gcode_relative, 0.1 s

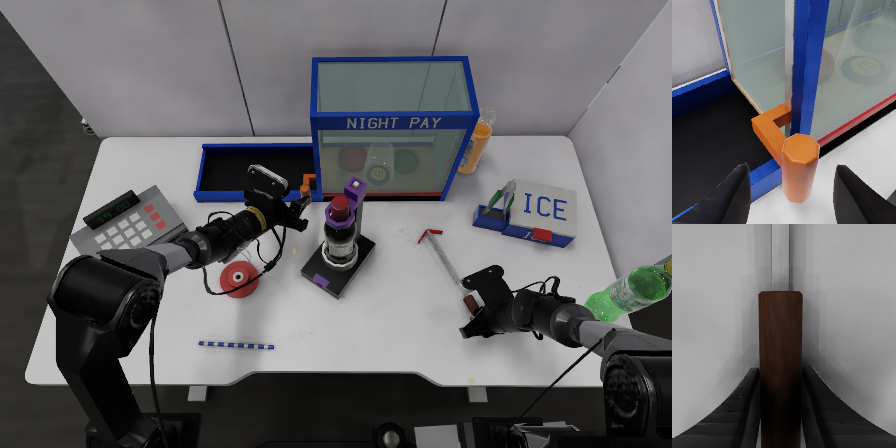R 230 -285 14, 21 10 -97, 42 -91 0, 20. L 458 93 103, 72 -48 -50, -55 -84 1, 43. Camera -4 -9 855, 47 2 -88, 2 -100 -1

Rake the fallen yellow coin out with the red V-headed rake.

T1 G91 G1 X0.0 Y0.0 Z0.0 A0.0 B0.0 C0.0 S7.4
T2 G91 G1 X3.9 Y-2.8 Z-2.6 A0.0 B0.0 C0.0 S44.3
